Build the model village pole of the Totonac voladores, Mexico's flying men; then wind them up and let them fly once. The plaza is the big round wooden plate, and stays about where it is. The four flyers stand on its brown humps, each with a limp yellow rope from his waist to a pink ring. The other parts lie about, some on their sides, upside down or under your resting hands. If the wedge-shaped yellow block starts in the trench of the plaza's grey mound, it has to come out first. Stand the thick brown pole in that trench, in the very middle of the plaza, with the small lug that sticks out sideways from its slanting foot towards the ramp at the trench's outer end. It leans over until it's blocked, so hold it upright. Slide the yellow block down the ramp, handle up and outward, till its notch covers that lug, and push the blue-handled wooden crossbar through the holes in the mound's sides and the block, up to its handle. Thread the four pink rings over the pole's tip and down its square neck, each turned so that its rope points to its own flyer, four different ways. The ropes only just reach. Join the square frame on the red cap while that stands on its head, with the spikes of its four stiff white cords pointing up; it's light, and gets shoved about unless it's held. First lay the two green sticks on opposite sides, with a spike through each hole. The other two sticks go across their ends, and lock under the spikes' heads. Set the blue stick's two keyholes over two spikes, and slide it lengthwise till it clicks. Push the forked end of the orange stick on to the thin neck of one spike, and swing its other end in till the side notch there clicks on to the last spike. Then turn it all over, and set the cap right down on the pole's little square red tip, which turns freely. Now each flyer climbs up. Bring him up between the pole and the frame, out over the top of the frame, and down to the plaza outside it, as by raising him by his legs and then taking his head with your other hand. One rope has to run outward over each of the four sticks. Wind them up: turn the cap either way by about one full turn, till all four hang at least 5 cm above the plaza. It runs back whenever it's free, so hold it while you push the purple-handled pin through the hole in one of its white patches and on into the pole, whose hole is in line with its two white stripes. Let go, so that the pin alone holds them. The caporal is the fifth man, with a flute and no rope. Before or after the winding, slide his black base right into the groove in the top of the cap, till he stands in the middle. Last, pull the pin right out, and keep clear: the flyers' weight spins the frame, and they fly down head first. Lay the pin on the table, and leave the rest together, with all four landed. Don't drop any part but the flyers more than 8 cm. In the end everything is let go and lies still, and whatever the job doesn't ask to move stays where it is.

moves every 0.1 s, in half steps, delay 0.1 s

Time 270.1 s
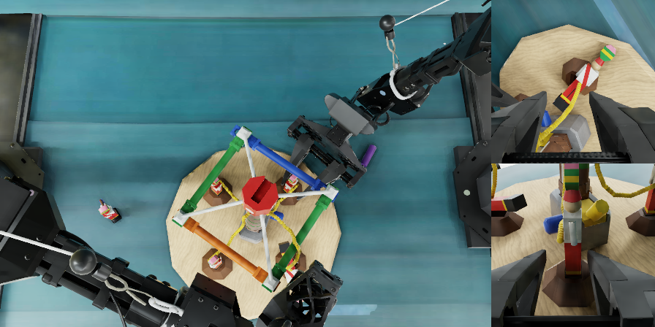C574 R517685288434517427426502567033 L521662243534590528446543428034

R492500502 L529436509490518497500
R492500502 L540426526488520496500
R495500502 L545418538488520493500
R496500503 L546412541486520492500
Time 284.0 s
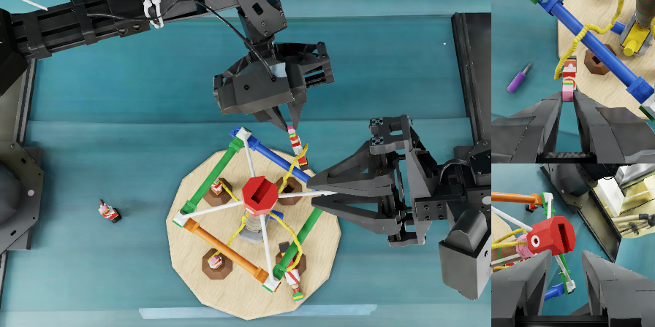C574 R515618272410543499464425555024 L514642301534580450406526478008

R473472462509514462500 L510554515474484515500
R475474466508510461500 L507572513481488510500
R481480472504506472500 L503562506490494506500
R483484482502504471500 L497572501495498504500
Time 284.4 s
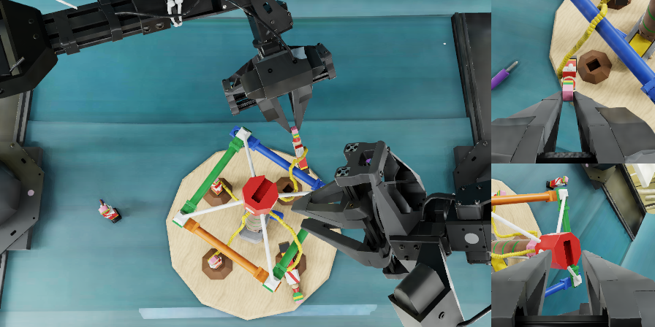C574 R511614266423563508451432554024 L516650303533575442407515466008

R483486489503504465500 L495582502
R485496510501508460500 L496590500
R490504531500512459500 L495590502
R491510545500512459500 L493562501
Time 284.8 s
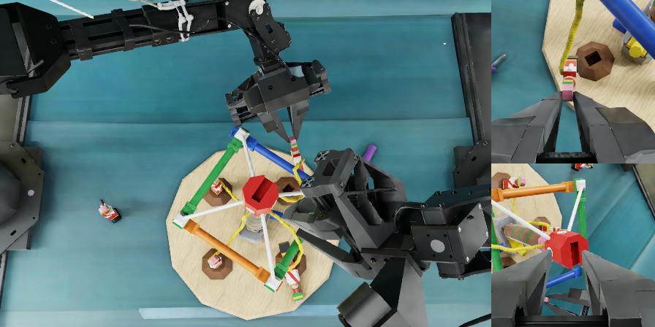C574 R510614265439579511438444555024 L516662303533574441407514466008

R492512548497512460500 L492534502
R492512548495508459500 L491516500
R493512546492506459500 L492514498
R495504529494504474500 L492514498
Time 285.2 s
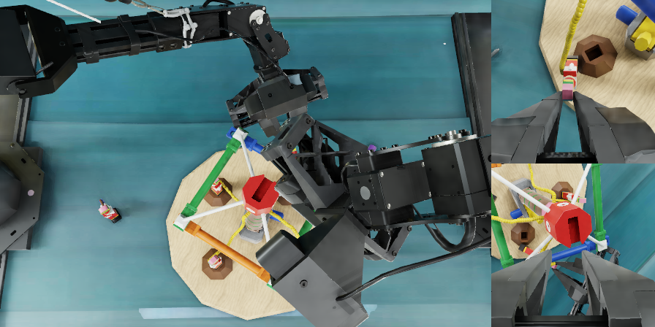C574 R509617274463592513429463560024 L517667304533574442407514465008

R497506526492502477500 L492514498
R497504523492498477500 L492512498
R496504525492498477500 L493512496
R498500521494500485500 L495508497
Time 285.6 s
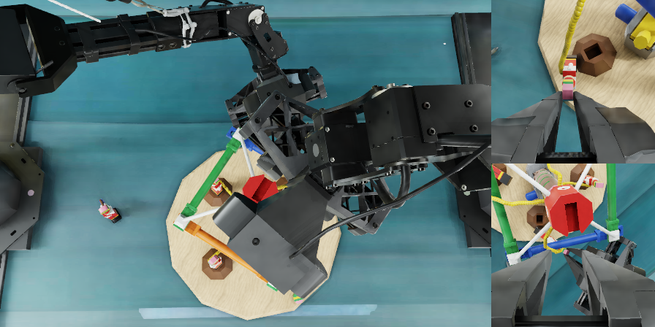C574 R509618279478597508424478562024 L516667304533574441407514465008

R499500515495498488500 L496510498
R499500511495496488500 L496510495
R498500512493496487500 L496510495
R498500517493498487500 L497506496
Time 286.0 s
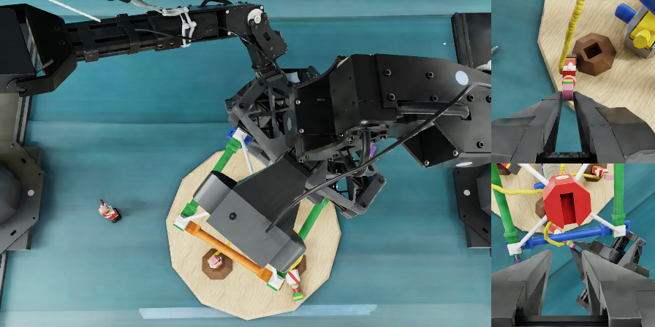C574 R509619281487599504422487562024 L516667304533573441407514465008

R498500517493498487500 L497508496
R500498513494496490500 L497506496
R500496509497498494500 L496510495
R501494503 L497506496
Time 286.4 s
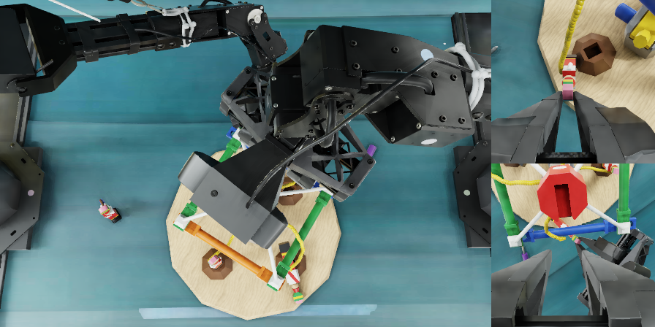C574 R509620284495600500421496562024 L516667304533573441407514465008

R500494500 L497508496
R499494497 L496508495
R499494497 L497508496
R500494500 L496510495
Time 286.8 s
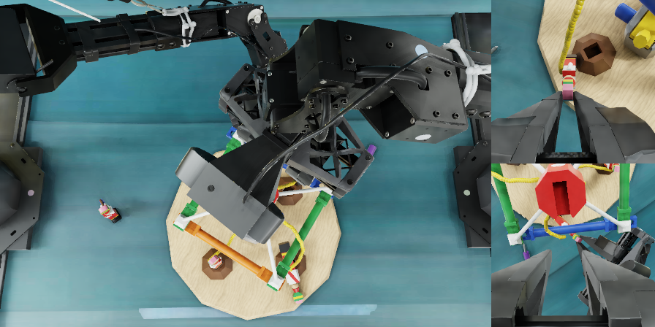C574 R509620285496600500421497562024 L516667304533573441407514465008

R500496500 L497506496
L497506496
L497508496
L496508495
L496510495
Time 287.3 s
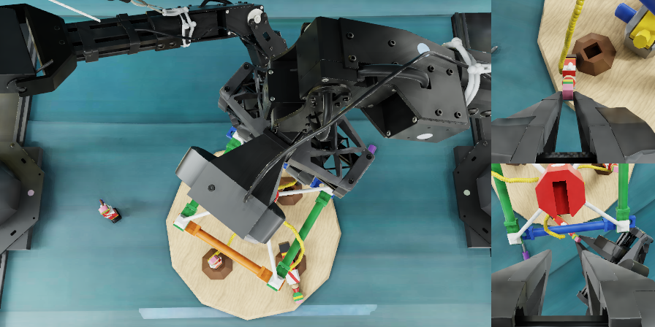C574 R508620285495600500421496562024 L516667304533573441407514465008

L497506496
L497508496
L496508495
L497508494
L496508495501500503526
L497508496501500503526
L500504496499502502516
L502498496
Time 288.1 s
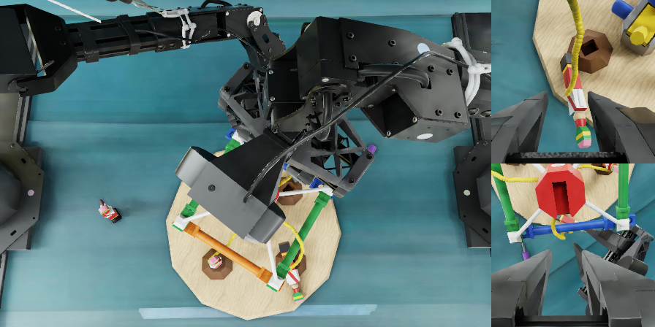C574 R508620285495600500421496561024 L515669304532574441407512465032

L505494496
L505492498
L504492500
L504492500
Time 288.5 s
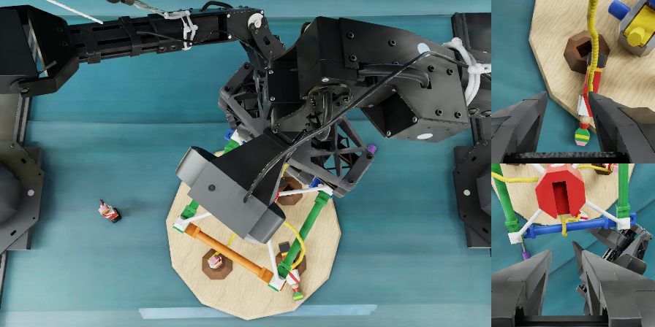C574 R508620285495600500421496561024 L515669304531574440407511466033

L504494502
L496468528499494497500
L491442554499490497500
L480426553498476495500
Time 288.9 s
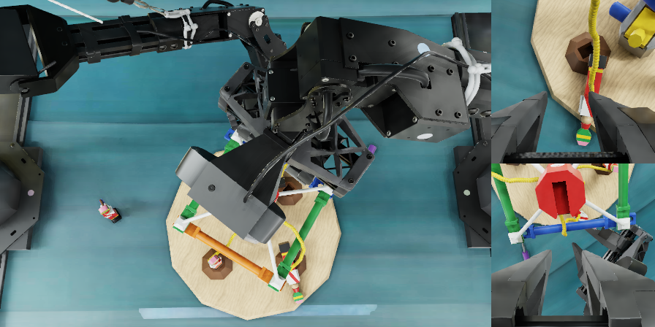C574 R508620285495600500421496561024 L515668304531574440407511465033

L473416545497462489500
L468420526496454486500
L467430511496454486500
L464432508496454486500
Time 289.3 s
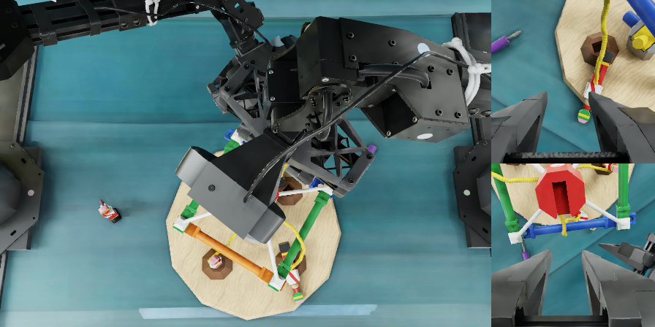C574 R508620285495600500421496561024 L512655310547570447417515447033

L462434511494454485500
L463434514494454485500
L462440516494454485500
L461444509493454483500
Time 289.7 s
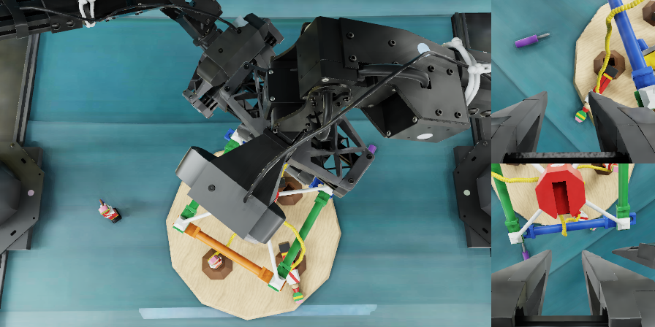C574 R508620285495600500421496561024 L507643310565564460435520427033

L458450502492454485500
L454468475489458487500
L451486451487462491500
L462502445488474493500
